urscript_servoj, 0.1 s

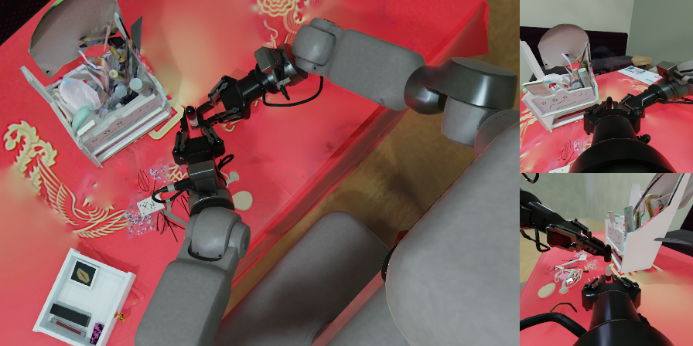R joints -37 65 -9 37 14 23 -51, 510 -113 28, 34 80 -50, 92 -39 0, 18. L joints 32 -71 52 -77 -49 -1 -30, 509 -111 106, 75 -48 -46, -54 -84 1, 18. Camera 139 88 1353, 15 -16 -98, -72 -69 0
servoj([-0.6445, 1.1407, -0.1520, 0.6459, 0.2524, 0.4037, -0.8817]) # right
rq_move(204) # right
servoj([0.5550, -1.2341, 0.9073, -1.3442, -0.8606, -0.0227, -0.5237]) # left
rq_move(202) # left

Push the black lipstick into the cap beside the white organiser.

servoj([-0.6427, 1.1423, -0.1534, 0.6420, 0.2505, 0.4086, -0.8822]) # right
rq_move(255) # right
servoj([0.5559, -1.2362, 0.9075, -1.3445, -0.8607, -0.0214, -0.5228]) # left
rq_move(255) # left
